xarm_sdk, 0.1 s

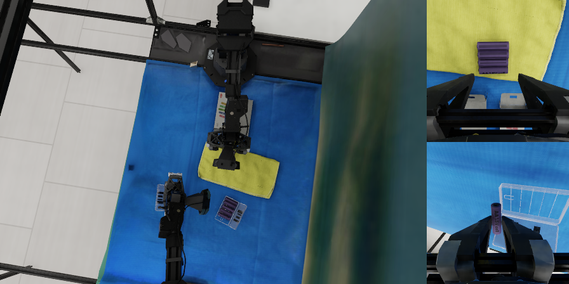R -137 -52 52, -23 31 -92, 3 -95 -32, 13. L 42 117 55, 0 -19 -98, -100 -3 1, 65. Camera 25 -94 1302, -3 18 -98, 99 16 0
right.set_servo_cartesian([-137.5, -52.1, 51.7, -160.7, 12.0, 6.1])
right.set_gripper_position(160)
left.set_servo_cartesian([41.6, 117.2, 54.8, 179.6, -11.2, -88.2])
left.set_gripper_position(828)

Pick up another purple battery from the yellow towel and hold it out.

right.set_servo_cartesian([-139.9, -55.0, 50.1, -161.2, 12.1, 6.4])
right.set_gripper_position(67)
left.set_servo_cartesian([44.2, 118.1, 55.2, 179.5, -10.8, -87.3])
left.set_gripper_position(849)
